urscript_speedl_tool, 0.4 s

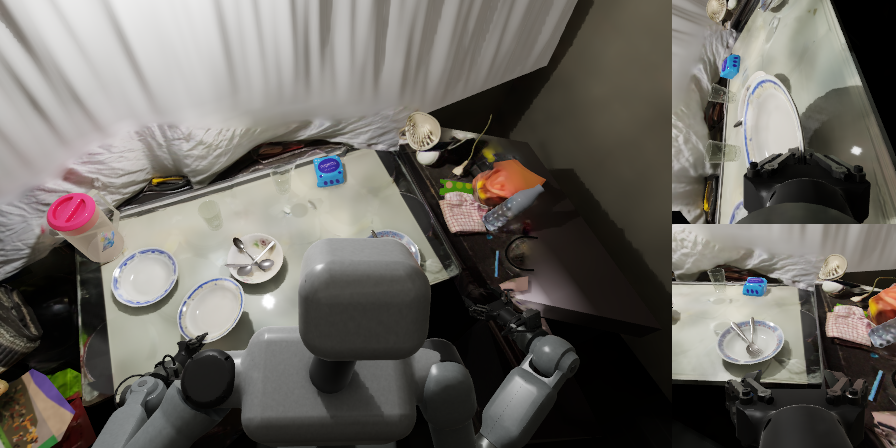R 454 1144 450, -31 58 76, 92 -2 39, 89. L -373 1260 345, 25 62 74, 12 74 -66, 7. Camera 1372, 2 86 51, 100 -3 0

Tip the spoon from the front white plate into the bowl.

speedl(in_tool([0.000, 0.000, 0.000, 0.00, 0.00, 0.00]), a=5) # right
rq_move(0) # right
speedl(in_tool([-0.046, 0.029, -0.006, 0.05, -0.10, 0.06]), a=5) # left
rq_move(255) # left
